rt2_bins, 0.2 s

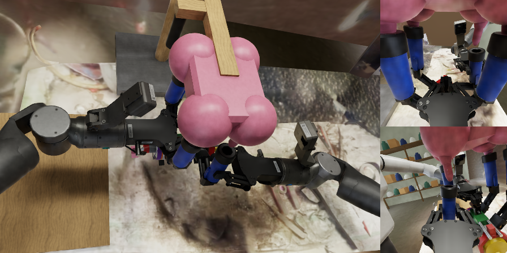R 329 -35 192, 3 99 14, 98 0 -21, 30. L 405 0 181, 4 -100 -5, -100 -4 0, 8. Camera 154 193 707, 43 -30 -85, -11 -95 28

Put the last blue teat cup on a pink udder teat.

0 129 128 130 128 129 130 255 128 128 128 128 128 128 255
